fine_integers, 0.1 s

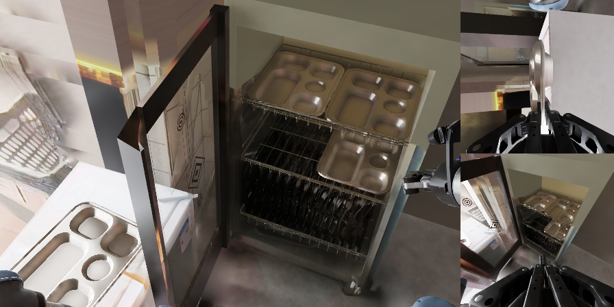R 107 -186 568, 74 -8 -67, -8 -100 3, 0. L 287 599 166, 70 -70 -16, -11 11 -99, 10. Camera -353 298 1179, 69 -20 -69, -28 -96 0
10706,-18618,56830,28138,-978,12444,34,28718,59938,16568,-7959,19133,-16339,968

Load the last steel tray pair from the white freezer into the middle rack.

10698,-18632,56830,28139,-987,12454,4,26636,62052,16493,-7361,17445,-17607,0
